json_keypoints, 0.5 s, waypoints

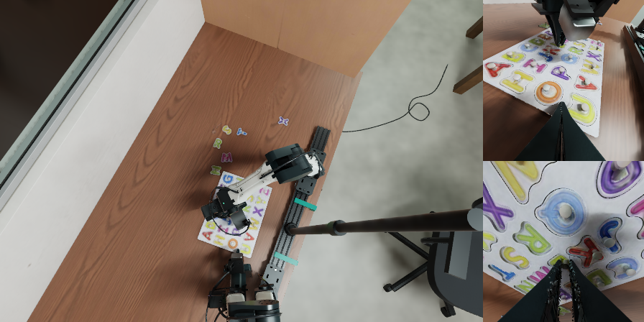R 245 8 23, -4 -2 -100, 58 81 -4, 13. L 155 165 19, 34 -81 -47, -89 -44 13, 0. Camera 166 119 1115, 11 -27 -96, -92 -39 0
{"right": {"points": [249.3, 10.7, 142.6, 235.0, -5.4, 23.4, 254.3, 21.4, 22.1]}, "left": {"points": [114.1, 262.7, 75.5, 145.8, 160.6, 20.2, 163.6, 169.4, 17.6]}}

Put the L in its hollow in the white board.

{"right": {"points": [252.2, -0.2, 200.8, 236.2, -13.1, 79.1, 278.1, 25.6, 82.9]}, "left": {"points": [112.1, 265.5, 70.2, 139.0, 169.5, 2.6, 156.6, 178.5, -0.2]}}
